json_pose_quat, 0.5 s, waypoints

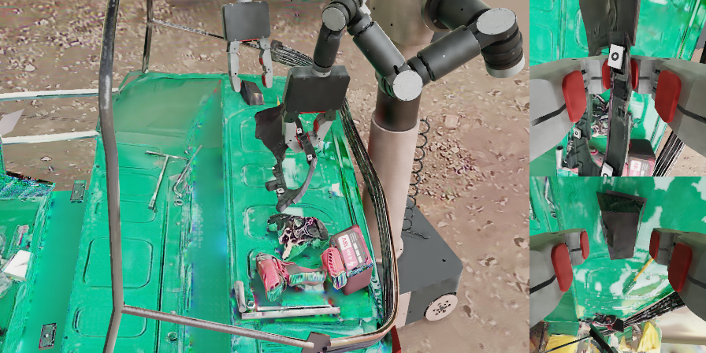R 423 -201 36, 8 45 -89, -100 7 -6, 89. L 471 275 154, 10 -18 -98, -98 16 -13, 8. Camera 1106 1626 1344, -28 -70 -65, -93 37 0
{"right": {"position": [0.423, -0.201, 0.036], "rotation": [0.189, -0.669, 0.706, 0.137], "gripper": 0.089}, "left": {"position": [0.471, 0.275, 0.154], "rotation": [0.018, 0.641, -0.761, 0.100], "gripper": 0.008}}

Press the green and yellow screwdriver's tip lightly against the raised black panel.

{"right": {"position": [0.421, -0.197, 0.054], "rotation": [0.189, -0.664, 0.710, 0.136], "gripper": 0.088}, "left": {"position": [0.471, 0.275, 0.153], "rotation": [0.018, 0.640, -0.762, 0.094]}}
